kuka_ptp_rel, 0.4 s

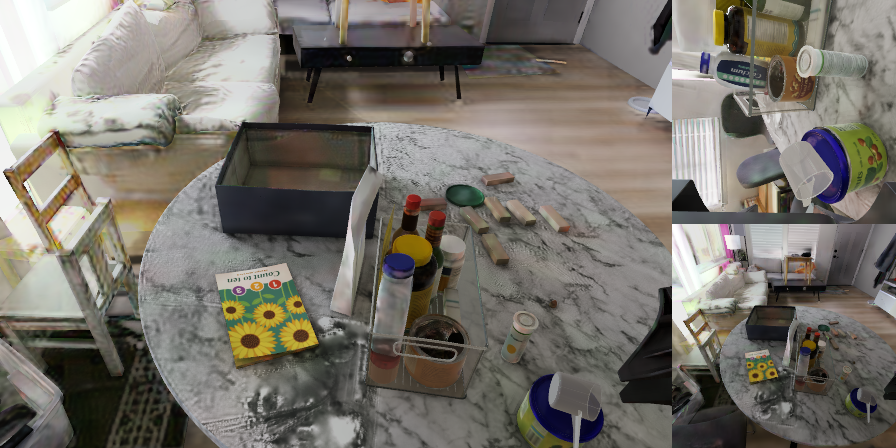R joints -34 80 43 -24 -61 26, 287 -4 133, 68 59 -43, -25 -36 -90, 48. Camera 286 447 585, 60 -51 -62, -63 -78 3

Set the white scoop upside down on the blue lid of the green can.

PTP_REL {A1 9.59, A2 7.84, A3 19.45, A4 -19.62, A5 16.28, A6 -16.84}
GRIP(47.5)
